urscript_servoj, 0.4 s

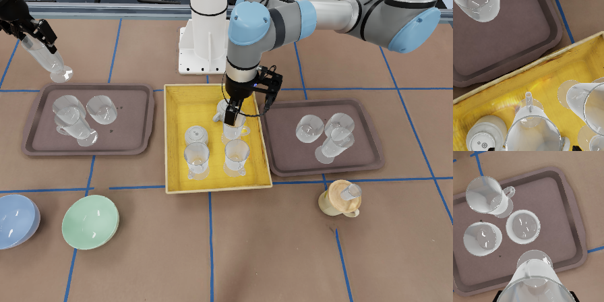R joints 42 -123 145 -73 118 75, 244 -487 245, 0 0 -100, -30 -96 0, 73. L joints -34 -136 -101 -75 -112 -134, 434 76 177, 0 0 -100, 93 -38 0, 87. Camera 852 -8 809, -42 7 -91, 5 100 5
servoj([0.7381, -2.1532, 2.5257, -1.2684, 2.0524, 1.3154]) # right
rq_move(43) # right
servoj([-0.5875, -2.3717, -1.7637, -1.3128, -1.9526, -2.3348]) # left
rq_move(1) # left

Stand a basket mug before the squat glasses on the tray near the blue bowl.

servoj([0.7276, -2.1532, 2.5143, -1.2550, 2.0457, 1.3240]) # right
rq_move(160) # right
servoj([-0.5836, -2.3723, -1.7569, -1.3215, -1.9501, -2.3381]) # left
rq_move(0) # left
